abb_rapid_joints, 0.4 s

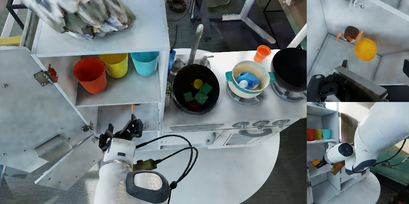R joints -82 -53 100 -129 -25 201 51, 638 312 -6, 88 4 -48, -24 90 -37, 87. Camera 364 201 682, 45 1 -89, 1 -100 0
MoveAbsJ [-81.6,-53.1,99.7,-129.3,-24.5,201.1,51.3], vmax, fine, tool0;
g_MoveTo 86.5;

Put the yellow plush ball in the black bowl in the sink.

MoveAbsJ [-91.7,-60.6,105.4,-118.4,-21.8,201.1,53.0], vmax, fine, tool0;
g_MoveTo 86.4;
